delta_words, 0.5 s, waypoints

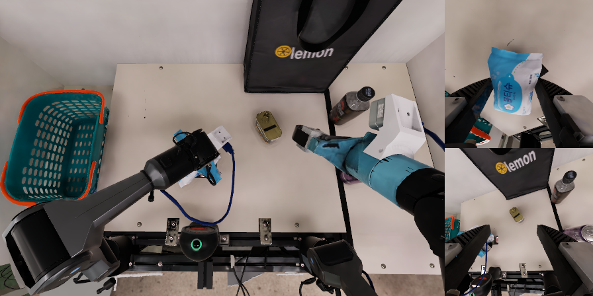R 200 404 137, -14 79 60, 95 28 -14, 92. L -80 623 145, -13 98 15, 64 20 -74, 79. Camera 834, -1 96 28, 100 1 0

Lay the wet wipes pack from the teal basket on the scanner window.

R left 11 away 7 tipnear 1 cw 1 tipleft 2 L right 31 down 36 near 3 tipnear 2 cw 1 tipleft 1 close 22
